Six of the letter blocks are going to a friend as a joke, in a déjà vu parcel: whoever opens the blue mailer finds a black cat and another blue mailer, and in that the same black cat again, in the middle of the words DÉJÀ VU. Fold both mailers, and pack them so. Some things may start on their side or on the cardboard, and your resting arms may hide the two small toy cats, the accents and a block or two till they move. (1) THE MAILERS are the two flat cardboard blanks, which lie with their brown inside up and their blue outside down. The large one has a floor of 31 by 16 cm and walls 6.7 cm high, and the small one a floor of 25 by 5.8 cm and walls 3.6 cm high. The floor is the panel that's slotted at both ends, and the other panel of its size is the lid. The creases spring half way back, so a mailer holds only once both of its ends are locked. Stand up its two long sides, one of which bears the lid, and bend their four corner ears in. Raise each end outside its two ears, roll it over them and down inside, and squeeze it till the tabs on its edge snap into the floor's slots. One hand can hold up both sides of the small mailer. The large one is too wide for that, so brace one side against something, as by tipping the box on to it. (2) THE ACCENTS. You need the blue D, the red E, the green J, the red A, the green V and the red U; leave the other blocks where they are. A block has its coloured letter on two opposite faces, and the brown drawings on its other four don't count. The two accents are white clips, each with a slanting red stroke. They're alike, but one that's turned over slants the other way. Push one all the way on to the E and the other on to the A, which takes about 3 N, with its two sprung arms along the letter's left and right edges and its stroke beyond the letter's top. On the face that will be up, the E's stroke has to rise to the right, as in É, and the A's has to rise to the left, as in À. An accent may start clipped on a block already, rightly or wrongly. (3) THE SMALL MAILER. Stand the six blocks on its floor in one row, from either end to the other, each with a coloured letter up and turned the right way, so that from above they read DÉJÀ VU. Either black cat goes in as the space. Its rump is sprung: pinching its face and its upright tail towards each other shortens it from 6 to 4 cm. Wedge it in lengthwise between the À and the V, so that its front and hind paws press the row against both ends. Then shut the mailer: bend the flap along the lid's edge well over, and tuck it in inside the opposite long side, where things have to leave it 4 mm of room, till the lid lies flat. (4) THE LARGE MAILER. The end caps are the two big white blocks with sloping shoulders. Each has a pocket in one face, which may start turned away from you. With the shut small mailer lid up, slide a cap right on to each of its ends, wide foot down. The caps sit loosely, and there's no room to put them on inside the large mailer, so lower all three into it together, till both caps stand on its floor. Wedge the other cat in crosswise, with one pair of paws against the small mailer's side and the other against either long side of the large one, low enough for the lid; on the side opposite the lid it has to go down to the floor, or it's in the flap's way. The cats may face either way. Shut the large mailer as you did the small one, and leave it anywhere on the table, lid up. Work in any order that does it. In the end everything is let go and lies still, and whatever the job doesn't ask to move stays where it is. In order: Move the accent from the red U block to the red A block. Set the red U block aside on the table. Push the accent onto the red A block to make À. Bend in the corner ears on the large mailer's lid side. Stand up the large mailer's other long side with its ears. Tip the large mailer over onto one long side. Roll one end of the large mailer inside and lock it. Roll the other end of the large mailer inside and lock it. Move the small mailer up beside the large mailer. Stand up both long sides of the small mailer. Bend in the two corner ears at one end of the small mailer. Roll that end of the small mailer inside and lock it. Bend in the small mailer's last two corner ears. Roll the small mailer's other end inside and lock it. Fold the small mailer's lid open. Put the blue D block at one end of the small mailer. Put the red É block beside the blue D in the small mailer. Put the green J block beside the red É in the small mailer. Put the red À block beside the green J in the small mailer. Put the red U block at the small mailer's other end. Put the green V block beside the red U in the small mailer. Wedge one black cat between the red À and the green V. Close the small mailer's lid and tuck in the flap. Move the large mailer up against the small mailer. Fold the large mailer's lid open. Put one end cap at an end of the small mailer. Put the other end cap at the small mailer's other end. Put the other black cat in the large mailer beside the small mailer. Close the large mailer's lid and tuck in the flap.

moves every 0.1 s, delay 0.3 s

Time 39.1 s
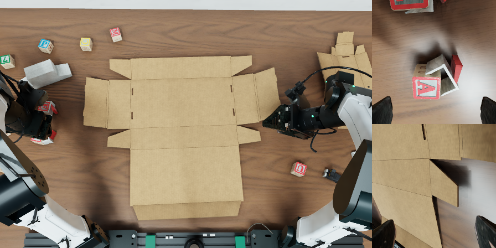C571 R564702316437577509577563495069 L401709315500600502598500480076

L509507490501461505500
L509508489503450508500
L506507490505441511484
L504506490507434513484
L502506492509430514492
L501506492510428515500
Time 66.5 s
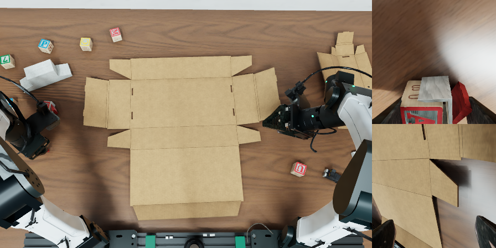C571 R564702316437577509577563495069 L398720306501600500578500437050

L500500500500500500495
L500499500500500500505
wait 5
L500500500500500500519
L500500500500500500519
L500500500500500500510
hold
L495479507504500503500
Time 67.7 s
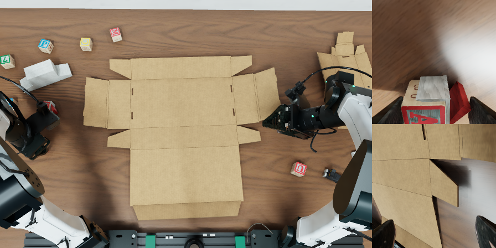C571 R564702316437577509577563495069 L398720306501600500578500437066

L490459514507500505500
L494451516508497503500
L499448518510494502500
L524462515509484491500
L547475513509475479500
L565477517509467470500
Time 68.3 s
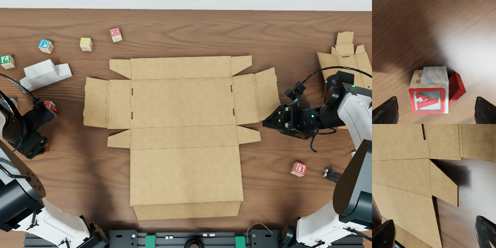C571 R564702316437577509577563495069 L398714307501600501578500438066

L575473520508463465500
L580472515503461461500
L579473512498460459500
L571478506492462461500
L565483503488465463500
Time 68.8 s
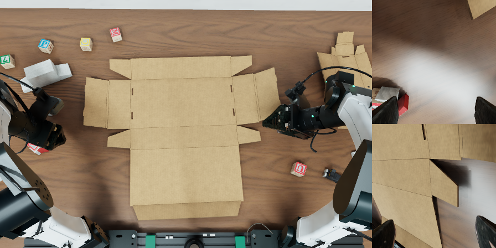C571 R564702316437577509577563495069 L421706310530595509592474469066

L548487501491476473500
L532489500496485482500
L517488503501492490500
L510488504503496495500
L506488506505498497500
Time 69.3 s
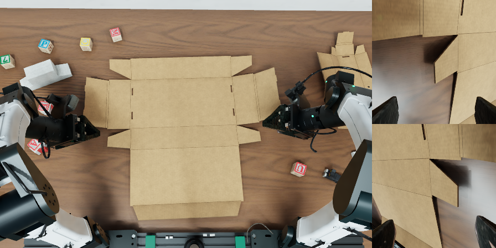C571 R564702316437577509577563495069 L442704309559580510580440509066

L505489505505499498500
L503489505505499498500
L503489504505499498500
L503491504505500499500
L502495503503500499500
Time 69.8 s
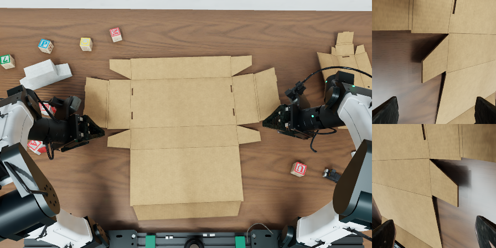C571 R564702316437577509577563495069 L444703309561578511577438513066

hold
hold
hold
hold
R497510496499500501500 L506513496497500499500
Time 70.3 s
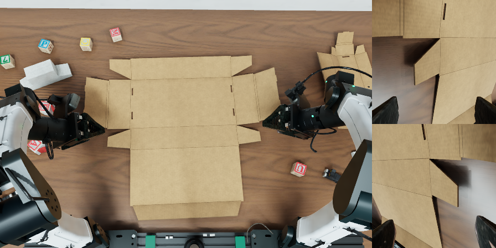C571 R564702316437577509577563495069 L445701310562577515576436511066

R494519493497500501500 L512525492494500498500
R486532487494501502500 L519535489492499497500
R478541484492502502500 L522541489492498497500
R478540485493502502500 L518537491493498497500
R483533489495501502500 L513529494495498498500
R491518497498501501500 L505515500499499500500
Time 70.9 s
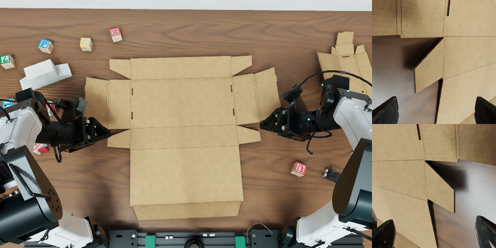C571 R561709315438578510578563496069 L450710309562577514577436510066

R495508501501500501500 L501505503501500501500
R487500499499501500500 L509499502499498501500
R477497496497503500500 L519496501496496501500
R473487502499503490500 L522487506497495511500
R477477511503504480500 L518479514498494521500
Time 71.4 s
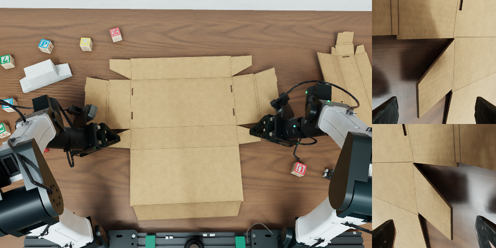C571 R557716314438578510578563496069 L453716309562577515577437510066

R480477514505504472500 L515480514499494529500
R482481515506505469500 L512486513499494533500
R482491510504505467500 L511493513499494534500
R484498508503505467500 L511498513499494535500
R486499507503504472500 L509498512500495530500
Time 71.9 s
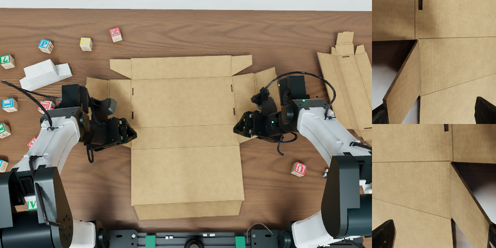C571 R545711315452587510588548500069 L465710310548587513587451507066

R488499507503503478500 L507497512501496524500
R495502501500502487500 L501500506500497515500
R499504495498500494500 L498501500499499508500
R504483503502501498500 L492481507502498504500
R506463512506501500500 L489461515506497502500
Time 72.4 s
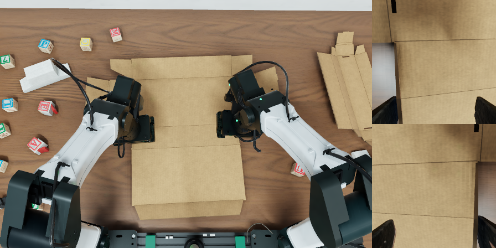C571 R534708315483598510599516503069 L476709311517598512598482503066

R511459525506500501500 L483457528507499502500
R516462536506498500500 L476462536506501502500
R527476550504497499500 L465477549503503503500
R532491560502495499500 L459490558500504503500
R534501566502493504500 L458499566502507498500
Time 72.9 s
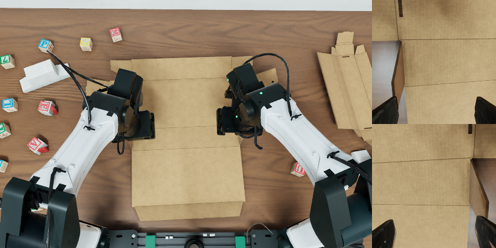C571 R537698318484598511599516502069 L473698314517598514598483505066

R532503566503491510500 L460500566505509492500
R527502565509487521500 L464500565512512481500
R523503565514484530500 L467501565517515473500
R518505562518483536500 L472503563521516468500
R513506560521483539500 L477503563525517465500
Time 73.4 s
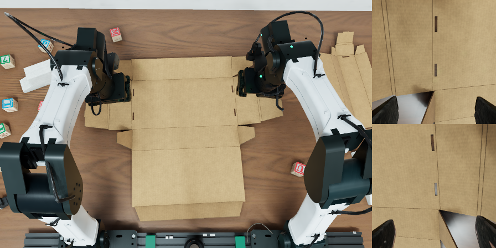C571 R552696344476596515597524505069 L457696339524595518597475502066

R511508548517487531500 L481505550521512473500
R511508538513493522500 L480506540515507481500
R505502523509495513500 L488502524509504490500
R500497513506497507500 L494499515506503495500
R498497507504497504500 L497500507503502498500
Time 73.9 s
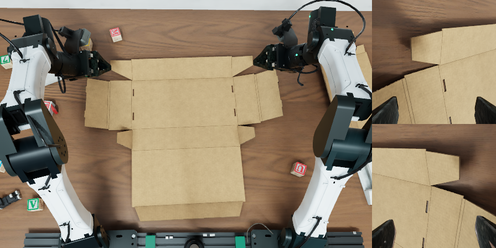C571 R562701367440575527580556522069 L444700361559574533581444483066

R500500505503498502500 L495501506
R501501505502498502500 L494504505
R501503504 L494504505
R501504503 L495505503
R502504500 L495505501
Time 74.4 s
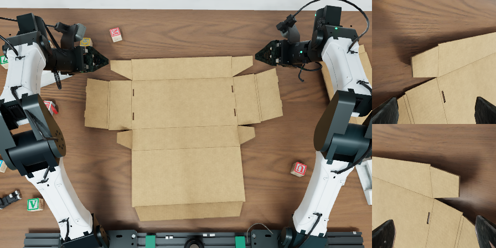C571 R562700370436571530577559526069 L444698364563570535578441478066

R502502501 L497503500
R502500501
hold
hold
hold
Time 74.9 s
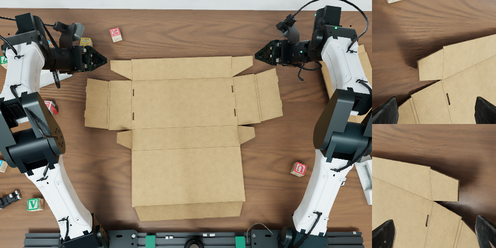C571 R562700370435570530576559528069 L443700365563570535578441478066

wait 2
R494511497498500500500 L511511497497500499500
R487520494496499500500 L523521494494500498500
R479535497494500500500 L528536497493499498500
R474548499491501501500 L532546501492499498500
R473547501492501500500 L527543504493499498500
R477539501494500500500 L519538503494499499500
R490520504499501499500 L507521504498498501500
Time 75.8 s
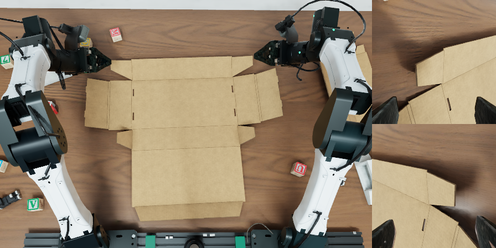C571 R560706372434569530575559528069 L448706367563569535577441477066

R499506506502502498500 L499507505501498502500
R489497500500503497500 L510499499499497502500
R476494492497503497500 L523496494497497503500
R474490488496507488500 L528491489495492512500
R474479490499510480500 L528480489496488521500
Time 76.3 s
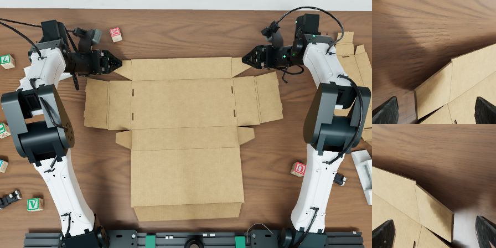C571 R556714375434569530575560529069 L451712370564568536577440477066

R481464502505511475500 L523469496500485528500
R488457511508512474500 L518468501503483530500
R495473510505511475490 L516474505504481531500
R498487508501511476490 L515478508505480531500
R499490507499510477475 L512487506504483527500
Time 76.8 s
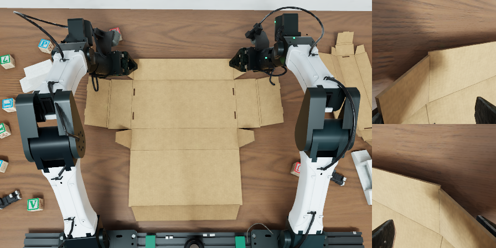C571 R546713372447580529585548523069 L463711367549580535587454484066

R498490508500510477479 L509490505504486522500
R498496508499510478490 L503490503503491513500
R498503505497510478500 L499492500501495506500
R499505504497508481500 L497477494502497502500
R500505503497507484500 L498460490504498501500
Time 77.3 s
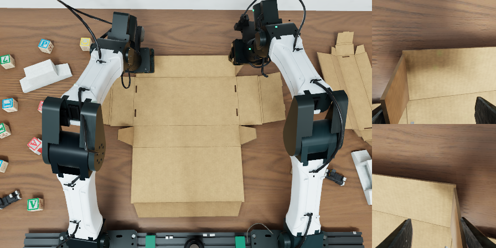C571 R543708374476592530597521514040 L474708368516590541599485495066

R502504502497507486482 L507448490507496501500
R503504503498507487482 L517439493509495500500
R503504500498505491491 L534456494507500503500
R502504496498503494500 L545476496505504505500
R501502496499502496477 L537489497504517511500
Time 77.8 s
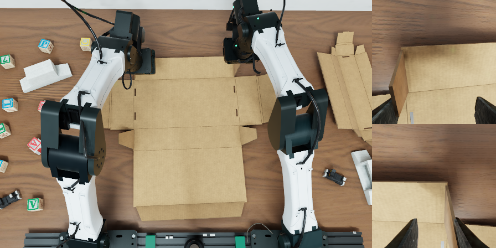C571 R543710374494597522600505507023 L475702364515591539599485496066

R500500498500502497477 L524496500504528516500
R500500499500502497495 L513504503504535521484
R500500499500502497500 L509508504504540524484
R502500486504502496500 L510507503504542525493
R505499473508502495500 L513505502504544525500
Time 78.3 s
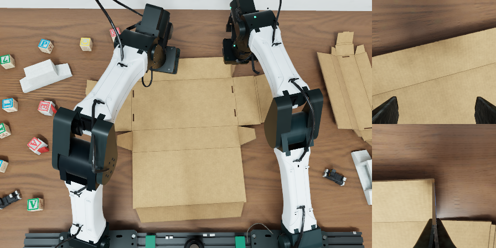C571 R543711373496598520600503506002 L490696362517591538596494471058

R506500468516503495498 L513504502504545525500
R507501468521503495498 L512504503504545525500
R507504467523503496498 L511505503504545526500
R507506468524502496498 L511506503504545526500
R508509469524502496498 L510506502503544525500
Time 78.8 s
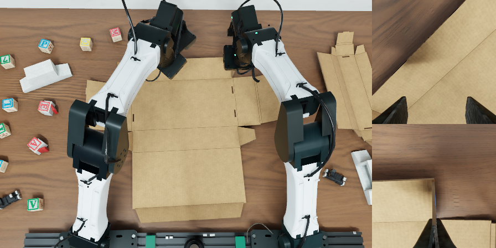C571 R543710370496593537600502506002 L495699362514594531569514429051

R508512469524503496498 L509506502503542524500
R508520470522503495498 L507504501502532519500
R509528469520503495498 L505503500502523515500
R509525473521503495498 L501502500501511509500
R508523477521503496498 L497502500501502506500
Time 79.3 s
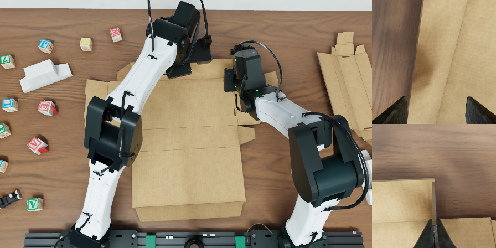C571 R543709363495563578600500506002 L499702362505596527513526404051

R506515482519502498498 L496502500501499504500
R503506485517502500498 L497501501501499503500
R503504488509502499498 L497502500501499503500
R503503491503502499498 L497501500501499503500
R503502492 L497502500501499504500
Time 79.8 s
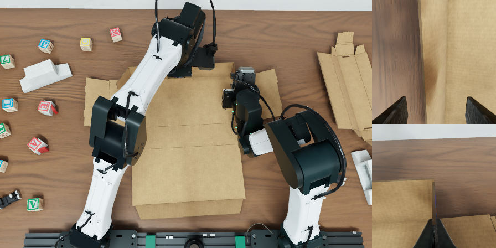C571 R543710359494531595600500506002 L500702362504596527503527404051

R503502492 L497502500501499504500
R503502492 L497502500501499503500
R503502492 L499502500
R502502494 L500502499
R501501496 L501502498
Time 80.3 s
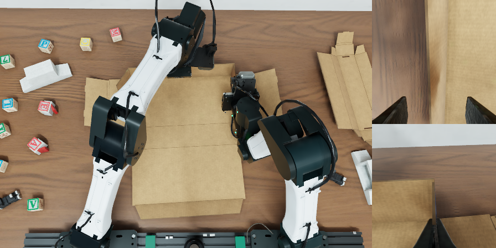C571 R543711358494525597600500506002 L499702362502596527503527404051

R501501497 L501502498
R501501498 L501502499
L500502499
L500502499
L500502499
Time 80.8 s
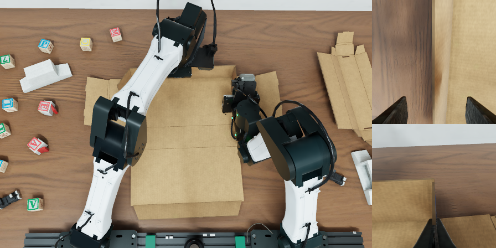C571 R544711357496525597600500504002 L499702362500596528502528404051

L500502499
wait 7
L495512498498499501500
L491524496496499502500
L490528498496499502500
L491525502
L493523505
L493521505
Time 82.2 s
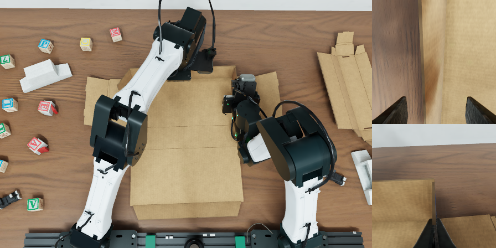C571 R544711356496525597600500504002 L498708360499597525502525403051

L492520505
L492518505
L497507507502500499500
L502497509504501498500
L502493508503501499500
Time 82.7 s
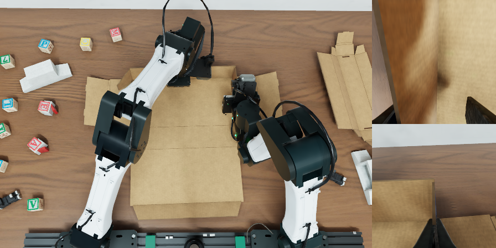C571 R544711356496525597600500504002 L498717361499597524503524403051

L500493505
R500500500500500500522 L500490501502501499478
R500500500500500500522 L501487497502501499478
R498466506499501504514 L501488494502501499470
R496430514500501509500 L502485492502501499480
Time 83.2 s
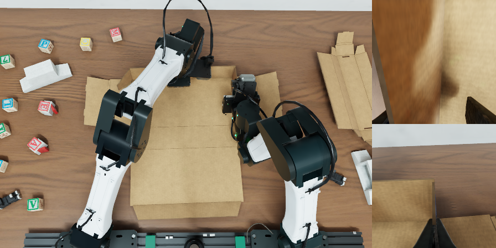C571 R544711356496526596600499504005 L499718363499597526503526404045

R502410513501501511500 L503481497504502498482
R507407513502499512500 L503480500504501498491
R529446497497495508500 L502483504504501498500
R546477485495492504500 L501486505504501499500
R554489492497479500500 L501486505504501499500
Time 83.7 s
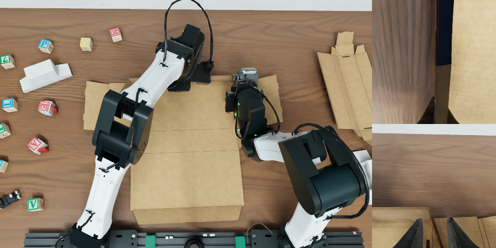C571 R546699354498542591600495505022 L499721359499597524503524403002

R553493502500466497500 L501486505504501499499
R546488515505454496500 L499474512509501500499
R536483523509446496500 L497462518515501502499
R528485523510444497477 L496449528522502503499
R526486519511446498477 L496437536527502504499
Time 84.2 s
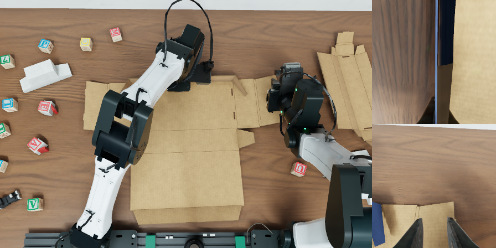C571 R576697351486553584598495519022 L499721360499597525503525403002

R521487516512456497494 L495432539530502504499
R520488516514467495500 L494434537530502505499
R506494506508481500500 L492442518530501506499
R496501498500492505500 L491448501530500507499
R494500498499497506500 L492451478530499507499
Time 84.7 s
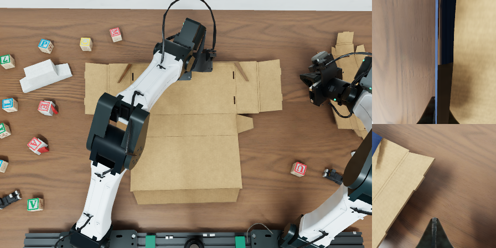C571 R590701355447559560574499567000 L499708373499584554501554416002

R497497503500499506500 L492452466532499508499
R499496505501500506500 L491458456533498509499
R499495506502500506500 L491466451531498509499
R499495507502500505500 L491479450528497510499
R499495507502500505500 L492489451526497511499
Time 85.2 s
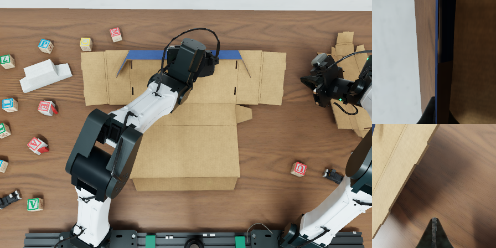C571 R590702353443560555569500572000 L500694368500550587500587450002

R500495507502500504500 L496489460523498506499
R501494506502501503500 L500487469519499501499
R502495505 L499493485510499501499
R502497502 L498500495503498502499
R502498501 L497501500
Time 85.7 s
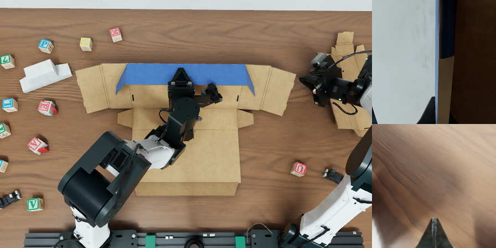C571 R589702354440557556569501573000 L501685350501508600501600492002

L497501501
L497501501
L497501501
L498501501
hold
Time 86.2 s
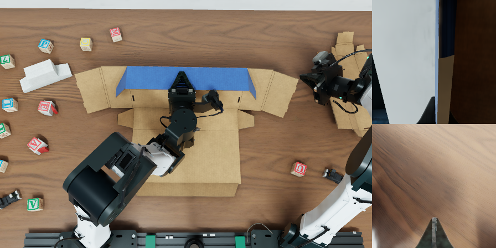C571 R589701354440556556569502572000 L501684348501505600500600495002

hold
hold
hold
hold
hold
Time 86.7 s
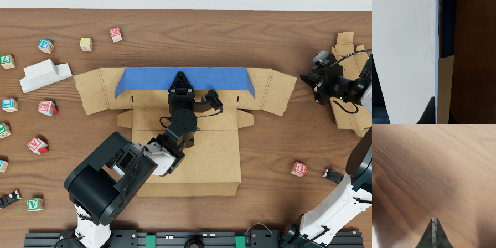C571 R589701354440556557569502572000 L500685348499505600500600495002

hold
L501505496500501501499
R500501500 L501510492499502501499
R499499484 L500504486500502500499
R497498468501499499500 L499496481501501499499
R496498454 L499494478
R496491453505498498500 L499492477
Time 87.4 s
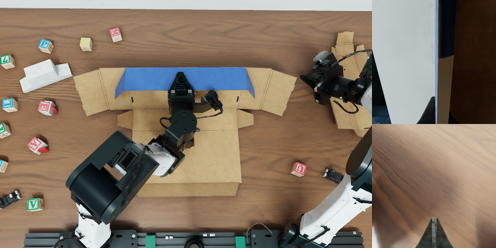C571 R590701354440556557569502572000 L500685347499504600500600496002

R496489459506498498500 L499495477
R494491464505498499500 L499501477500501501499
R495494479503498501500 L500500478500502501499
R496496491501498502500 L501499479499503500499
R495497495 L501500484499503500499
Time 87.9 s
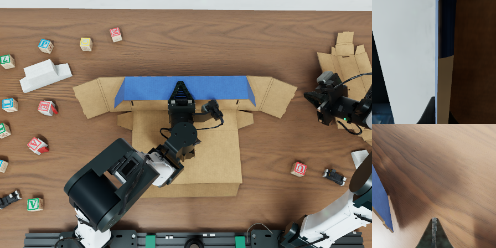C571 R591702338442557558571501570000 L500684340498503600500600497002

R495496496 L501500489
R495496497 L500501493
R495496497 L501501494499503500499
R495496497 L501501494499503500499
R496496497 L501501494499503500499
